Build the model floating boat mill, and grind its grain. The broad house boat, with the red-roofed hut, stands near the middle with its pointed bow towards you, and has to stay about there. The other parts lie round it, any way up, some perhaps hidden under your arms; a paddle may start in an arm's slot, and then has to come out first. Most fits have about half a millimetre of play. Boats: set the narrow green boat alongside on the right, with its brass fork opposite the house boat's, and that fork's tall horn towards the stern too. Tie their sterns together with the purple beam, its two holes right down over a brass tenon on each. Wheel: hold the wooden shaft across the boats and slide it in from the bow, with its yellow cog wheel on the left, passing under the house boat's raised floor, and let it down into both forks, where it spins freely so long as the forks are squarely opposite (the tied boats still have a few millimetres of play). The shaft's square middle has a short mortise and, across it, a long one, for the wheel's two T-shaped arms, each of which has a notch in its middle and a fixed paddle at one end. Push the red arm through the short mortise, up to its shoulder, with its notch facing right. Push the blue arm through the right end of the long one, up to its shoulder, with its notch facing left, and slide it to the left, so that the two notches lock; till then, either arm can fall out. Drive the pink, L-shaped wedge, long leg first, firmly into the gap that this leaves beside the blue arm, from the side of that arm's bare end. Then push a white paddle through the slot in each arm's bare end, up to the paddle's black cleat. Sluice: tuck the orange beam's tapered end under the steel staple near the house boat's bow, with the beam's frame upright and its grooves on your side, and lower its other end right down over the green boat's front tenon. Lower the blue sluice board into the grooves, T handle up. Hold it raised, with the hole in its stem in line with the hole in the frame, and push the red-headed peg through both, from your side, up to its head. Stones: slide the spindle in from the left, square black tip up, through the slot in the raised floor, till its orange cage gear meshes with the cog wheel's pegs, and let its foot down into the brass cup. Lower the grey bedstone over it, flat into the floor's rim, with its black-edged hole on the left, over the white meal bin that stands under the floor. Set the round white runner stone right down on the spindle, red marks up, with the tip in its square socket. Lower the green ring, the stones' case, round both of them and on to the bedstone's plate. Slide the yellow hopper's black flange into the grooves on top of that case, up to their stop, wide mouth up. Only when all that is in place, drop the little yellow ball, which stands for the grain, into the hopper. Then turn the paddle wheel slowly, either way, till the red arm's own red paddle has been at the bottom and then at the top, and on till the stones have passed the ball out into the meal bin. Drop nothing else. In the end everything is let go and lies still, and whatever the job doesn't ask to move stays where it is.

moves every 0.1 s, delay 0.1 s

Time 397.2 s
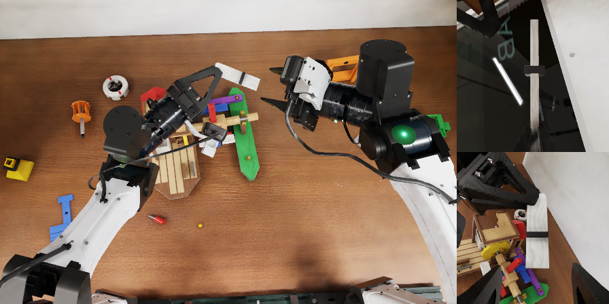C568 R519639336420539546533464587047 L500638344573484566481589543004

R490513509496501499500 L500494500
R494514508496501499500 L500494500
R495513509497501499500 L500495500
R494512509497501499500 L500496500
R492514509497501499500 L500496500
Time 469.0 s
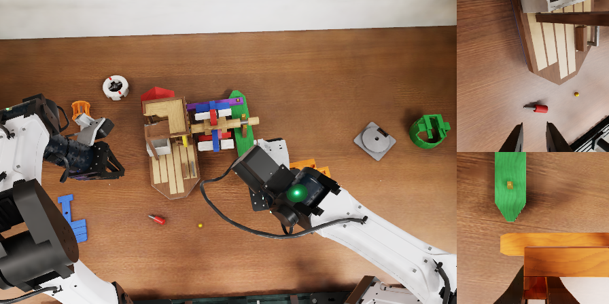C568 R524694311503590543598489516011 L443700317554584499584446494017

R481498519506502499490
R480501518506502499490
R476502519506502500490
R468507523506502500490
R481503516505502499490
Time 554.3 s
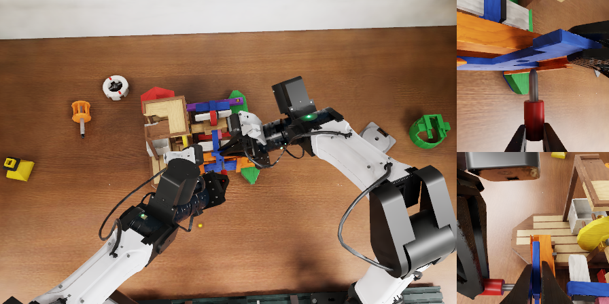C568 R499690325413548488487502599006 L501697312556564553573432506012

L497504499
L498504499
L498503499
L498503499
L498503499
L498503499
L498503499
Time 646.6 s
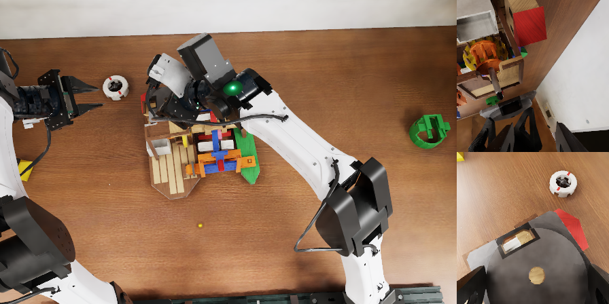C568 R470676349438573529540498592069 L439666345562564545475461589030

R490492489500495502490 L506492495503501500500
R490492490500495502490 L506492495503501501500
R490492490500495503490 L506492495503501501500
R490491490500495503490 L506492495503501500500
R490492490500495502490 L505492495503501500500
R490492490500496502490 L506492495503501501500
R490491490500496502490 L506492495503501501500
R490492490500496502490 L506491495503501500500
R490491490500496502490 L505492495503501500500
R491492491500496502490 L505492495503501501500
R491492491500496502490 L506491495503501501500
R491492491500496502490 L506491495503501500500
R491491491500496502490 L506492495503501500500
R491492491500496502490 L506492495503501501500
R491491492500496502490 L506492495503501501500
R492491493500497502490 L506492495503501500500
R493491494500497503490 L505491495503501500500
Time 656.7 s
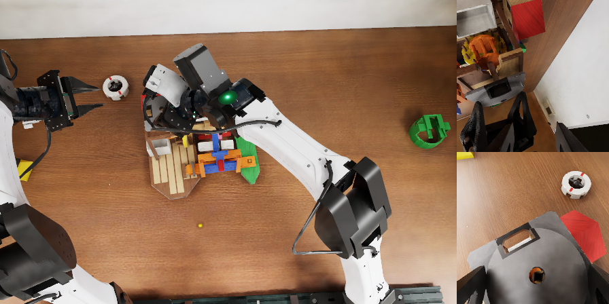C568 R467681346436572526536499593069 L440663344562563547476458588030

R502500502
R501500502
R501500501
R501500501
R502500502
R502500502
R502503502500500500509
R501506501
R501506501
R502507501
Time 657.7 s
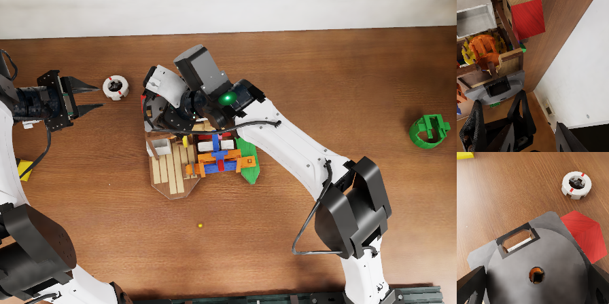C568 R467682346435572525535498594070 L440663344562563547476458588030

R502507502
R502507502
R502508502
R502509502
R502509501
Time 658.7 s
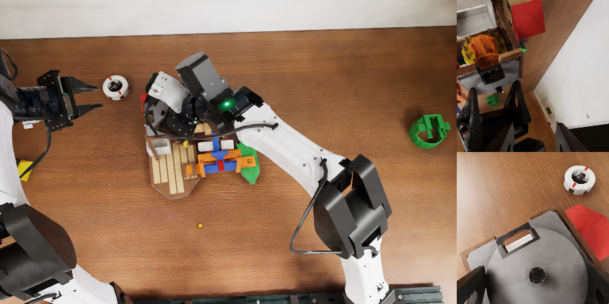C568 R467686346435572526535498594070 L440663344562563547476458588030

R502504502
R502504502
R502504502
R501504501
R501504501
R501504501
R501504501
R501504501
R501504501
R500504500
R500504500
R500504500
R500504500
R500504500
R500504500
R500504500
R500503500
R500503500
R500503500
R500503500
R501503500
R500503500
R500503500
R501502501
R502501502
R502502501
R501504501
R501504501
R502503501
R502504501
R501504501
R501503501
R501503501
R501502501
R501503501
R501503501
R501502501
R501502501
R501503501
R501502501
R501502501
R501503501
R501502501
R501503501
R501503501
R501502501
R501503501
R501503501
R501502501
R501503501
R501503501
R501503501
R501503502
R502504502
R501503501
R500503500
R500503500
R500503500
R500503500
R500503500
R500503500
R500503500
R500503500
R500503500
R500503500
R500503501
R500502501
R500502500
R500502500
R500502500
R500502501
R500502501
R500502501
R500502500
R500502500
R500502500
R500502501
R500502501
R500502500
R500502500
hold
R500502501500500500522
R500502501500500500522
R500502500500500500511
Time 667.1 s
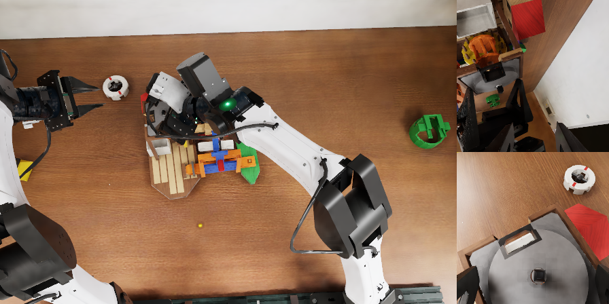C568 R467687346435571525535498594091 L440663344562563547476458588030

R500502500
R500502500
hold
R502498499
R503496498
R503495498
R502494499
R502493499
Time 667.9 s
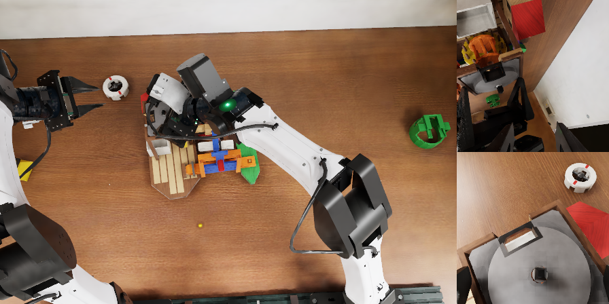C568 R468687346435572525535499594091 L440663344562563547476458588030

R502493499
R502493499
R502493499
R502493499
R502493499
R502493499
R501493499
R501493500
R501493500
R501492500
R501493500
R501492500
R501492500
R501492500
R501492500
R501493500
R501493500
R501493500
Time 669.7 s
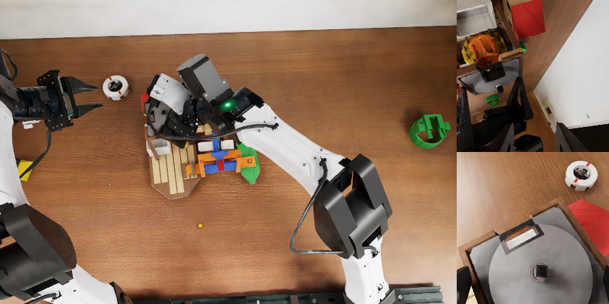C568 R468688345435572525535499594091 L440663344562563547476458588030

R501493500
R501493500
R501493500
R500494500
R500496501
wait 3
R507492498 L498510506501503507500
R515484495 L496520512502506514500
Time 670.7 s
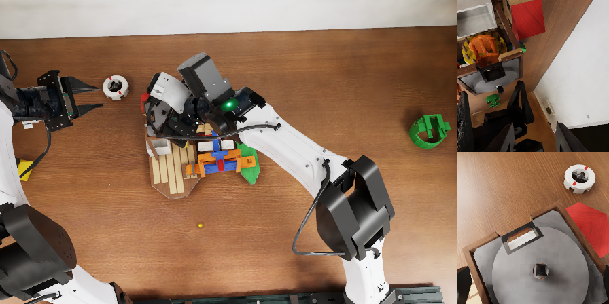C568 R468686345435572525535498594091 L440664344562563547476458588030

R524479498500501500500 L493529518503508520500
R528476502500501501500 L492537521502510523500
R532485509498503500500 L490538521501510523540
R535495513497504499500 L488535520501509522540
R533501514496504498500 L488527519502508520540
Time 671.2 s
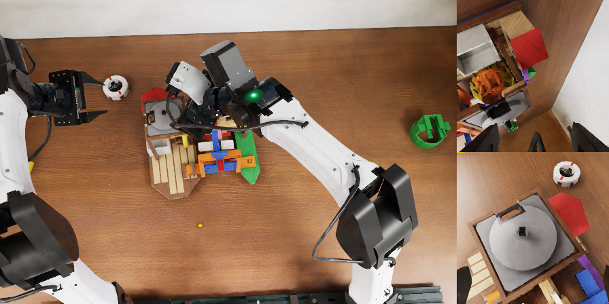C568 R480678346436572526538500592091 L439672349552573544494452588061

R533502514496505498500 L489524519502508519524
R534499514497505499500 L489524519502508519512
R536495515497505500500 L489525519502508519500
R524494510498503500500 L491520515501506514500
R524494509498503501500 L491519515501506514500
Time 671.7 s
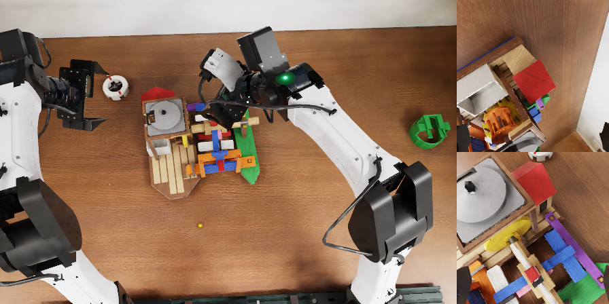C568 R498679353442577527548505588091 L437681354540582541514450586093

R527493511498504501500 L491519517501507515500
R533491511498504501500 L491522519501508517500
R525490511500504501500 L492519515501506514500
R525488511501504501500 L492519515501506515500
R528487509499504502500 L491519516501506516500
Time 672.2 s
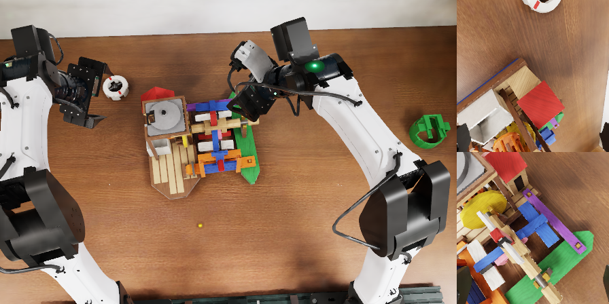C568 R510680356444579527554510584091 L435685358532586540526451583093

R533487509498504502500 L492523517500508517500
R525487511501504502500 L492520514499506513500
R524486512502504502500 L491519515500506514500
R528487510502505502500 L490517517501506516500
R533488510501505502500 L492519519501508518500
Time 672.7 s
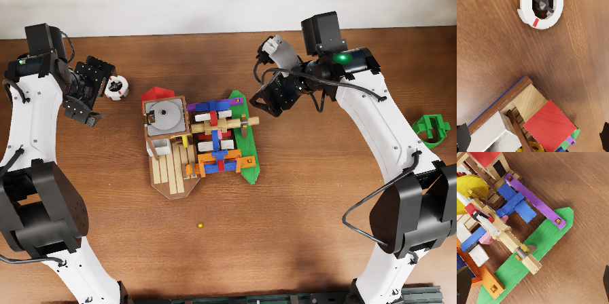C568 R523679358446580527560514579091 L434690361523589539539454580093

R540492514502507502500 L492521519500508519500
R538498514503507502500 L491521519500508519500
R536502514503507501500 L490521519500508519500
R522503508502504501500 L491516515500506515500
R523507507501504501500 L491515514499506515500
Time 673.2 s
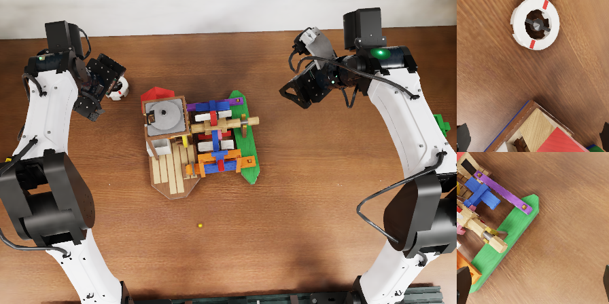C568 R542679363449579535570514570091 L433696366509592539555462575093

R528510508502505501500 L491515516500506516500
R535512509502507501500 L492517519500507518500
R526509507502505500500 L494516514499506515500
R525509505502505500500 L493515514499506515500
R529509505503506500500 L492514516500506516500
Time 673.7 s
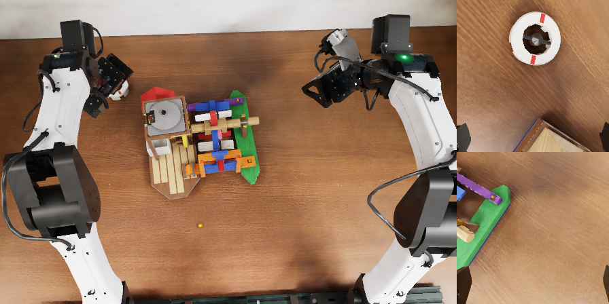C568 R554682366452578541576513564091 L433699370499592539565471570093

R535512504502507500500 L492516518500507518500
R528509503501505500500 L494515513498505515500
R527509502501505500500 L494515513498505515500
R530510502503506500500 L493513515499506516500
R534513500502507500500 L493514517499507518500
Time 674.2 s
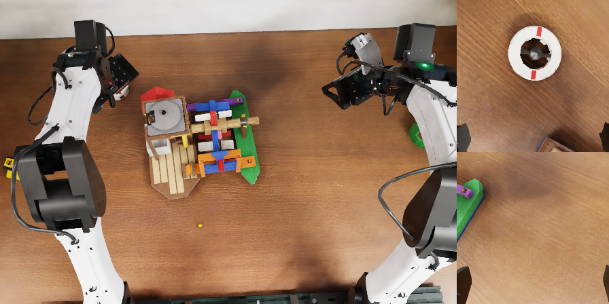C568 R566686367457577547581511557091 L432702373490591540573480565093

R527510499501505500500 L494513513499505515500
R527509499502505500500 L494514513499504514500
R529509498503505500500 L493515513499504514500
R534512496502507500500 L493518514498504514500
R527509497501505500500 L494516511498503512500
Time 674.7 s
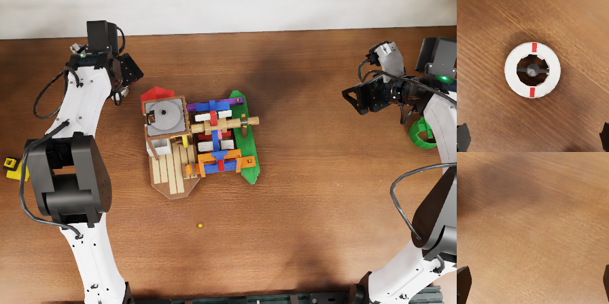C568 R582690365463576553587509548091 L431705378479589541580491559093

R526509496502505500500 L493517512498502509500
R529510494503506499500 L491517513499501508500
R534513491502507500500 L491521514499501507500
R526510493501505500500 L492519510499501506500
R526509493501505499500 L493513508499501505500
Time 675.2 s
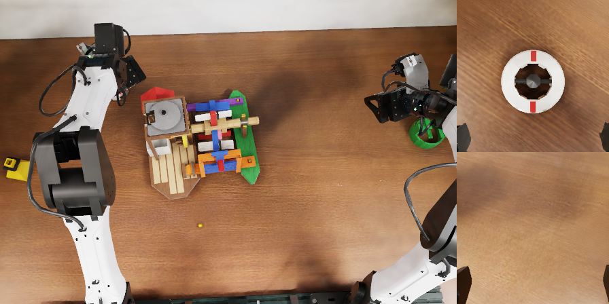C568 R596694362470575559592508538091 L430710380476588541582495557093

R528510491502506499500 L494508506499500505500
R532513488502507499500 L494507505499500505500
R526510490501506500500 L494507505499499505500
R524510489501505500500 L494508505499499504500
R527509488503506499500 L495508505499499504500
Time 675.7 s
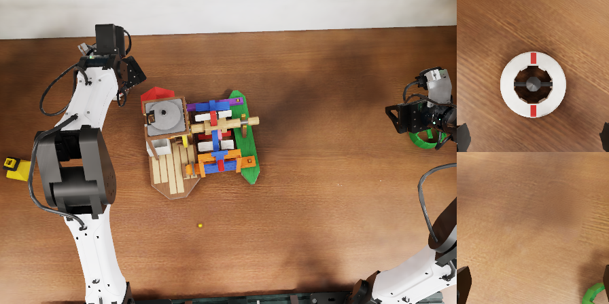C568 R607698358476575562595506529091 L430710381475588542582496557093

R531512484503507499500 L495509505499499504500
R524509487501506499500 L495509505499499504500
R522509486501505499500 L495509505499499504500
R525509484502506499500 L495509505499499504500
R528512481502507499500 L495509505499500504500
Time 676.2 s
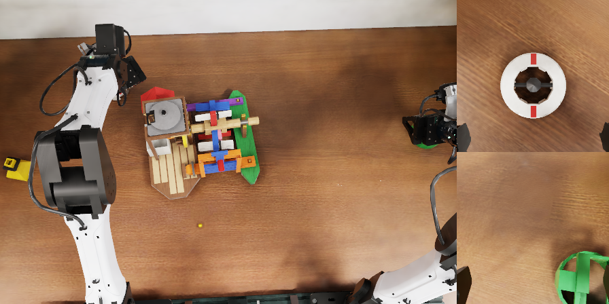C568 R619701352484573566598504520091 L430710381475587542582496557093

R523510485501506499500 L496508503499500503500
R516508487501504499500 L498504502
R514506489501503499500 L499500502
R512506489501503499500 L499500502
R513506490501503499500 L499501502
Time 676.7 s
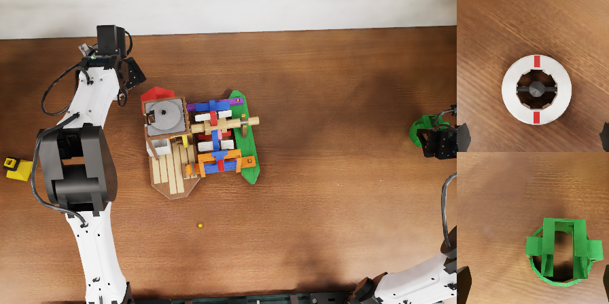C568 R628705345491573568599502511091 L429712381473587541582498558093

R509505492501503500500 L499500502
R507504494 L499501502
R506504495501502500500 L499501502
R505503496 L499501502
R505504496501501500500 L499501502
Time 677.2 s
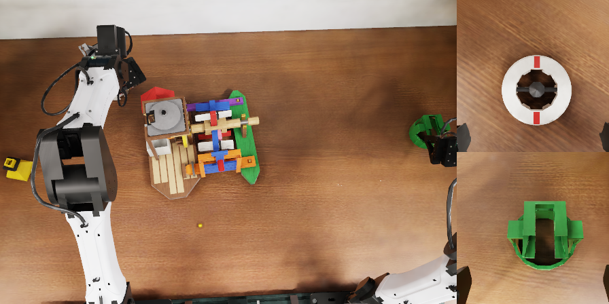C568 R632706341494573569600501507091 L429712382473587541582498558093

R506503496501501500500 L499501502
R504503498 L499501502
R501502499
R499502501
R499502501
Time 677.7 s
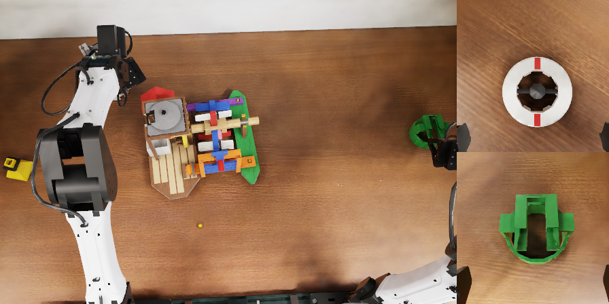C568 R634707340496572569600501505091 L429713382472587541582499557093

R499502501
R499502501
R499502501
R499501502
R499501502
R499502501
R499502501
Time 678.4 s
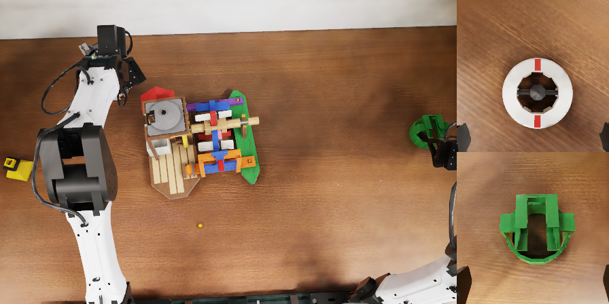C568 R634707340496572569600501505091 L429712382472587541582499557093

R499502501
R499502501
R499502501
hold
R499502500
R499502500
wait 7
L498506503
L496512507
L496512505
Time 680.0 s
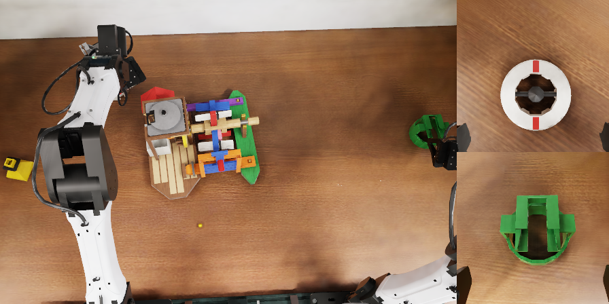C568 R634707340496572570600501505091 L429713383472587542582499557093

L496512504
L495509505
L494508506
L494507503
L495507502
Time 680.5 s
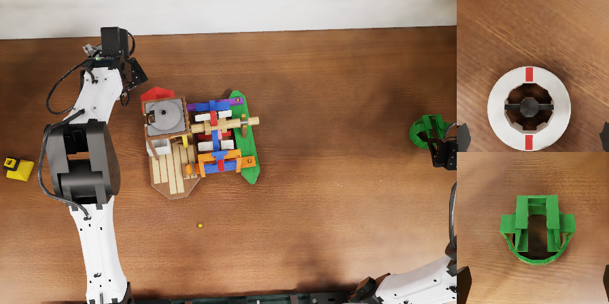C568 R634707340496572570600501505091 L428718385472587541582499557093

L495506503
L494507503
L494508503
L495507502
L495504501
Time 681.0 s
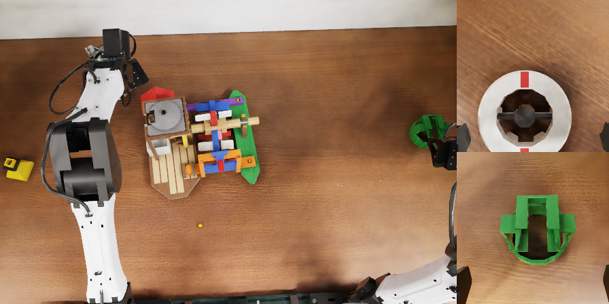C568 R634707340496572570600501505091 L428721387472587541582500557093

L495501500
L495499500
L495499499
L495499499
L495500499
L495500499
L495500499
L495500499
L495500499
L495500499
L495500499
L495500499
L496500499
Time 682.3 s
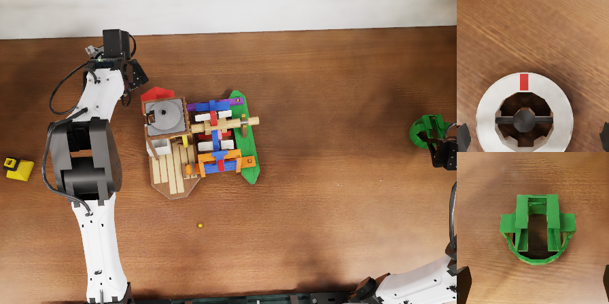C568 R634707340495572569600501505091 L428722387472587541582500557093

hold
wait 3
L499502501
L497504501
L496504501
L497504500
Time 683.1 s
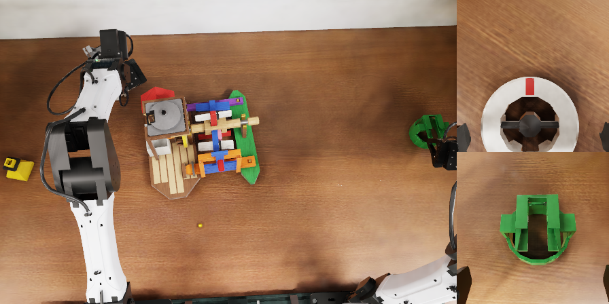C568 R634707340495572569600501505091 L426722387473587541582499557093

L498503500
L500502501499500500460
L500502501499500500460
L500502500499500500460
L500502498499500500460
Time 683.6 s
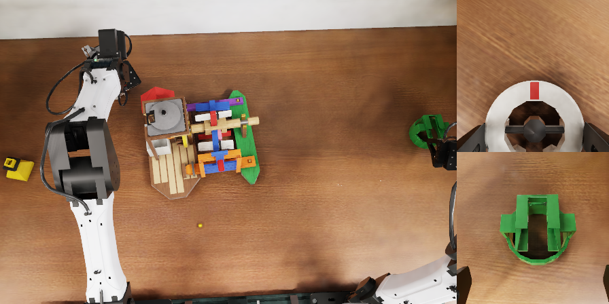C568 R634707340495572569600501505091 L426722388473587542582499557067

L500502498499500500460
L500502498499500500460
L500502498
L500502498
L500502498
L500502498
L500502498
L500502498
L500502498
L500502498
L500502498
L500502498
L500502498
L500502498
L500502498
L500502498
L500502498
L500502498
L500502498
L500502498
L500502498
L500502498
L500502498
L500502498
L500502498
L500502498
L500502498
L500489499
L501477500
L502466502
L502456506504501500490
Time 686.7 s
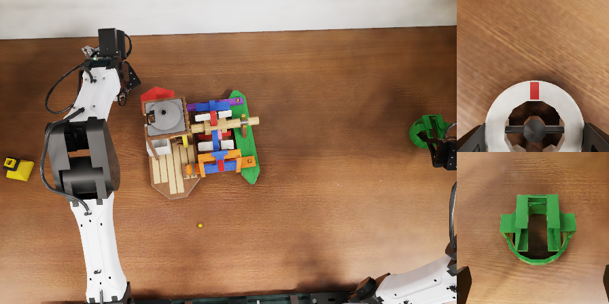C568 R634707340495572569600501505091 L426722385473589536583502556067

L508443509507504500490
L514430510509507500490
L512431514511507500490
L519418514513511500490
L518430513512510500490
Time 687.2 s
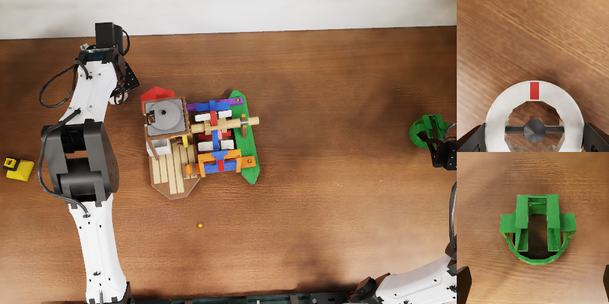C568 R634707340495572569600501505091 L427716381475591532585505553067

L528424508511514500490
L536417501511518499490
L530426503511515499490
L533420500513517499490
L535423490510519499490
